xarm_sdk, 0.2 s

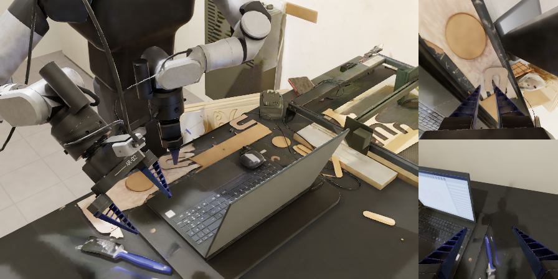R 435 -319 206, 77 22 -60, 26 -97 -2, 103. L 182 -58 36, 0 0 -100, -85 52 0, 34. Camera 922 -651 809, -57 56 -60, 70 71 0
right.set_servo_cartesian([434.5, -319.4, 206.2, -177.9, -53.4, 13.4])
right.set_gripper_position(850)
left.set_servo_cartesian([182.3, -57.7, 36.0, 179.9, 0.0, -121.2])
left.set_gripper_position(278)

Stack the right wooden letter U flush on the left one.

left.set_servo_cartesian([183.0, -56.2, 32.3, 179.9, 0.1, -121.2])
left.set_gripper_position(269)
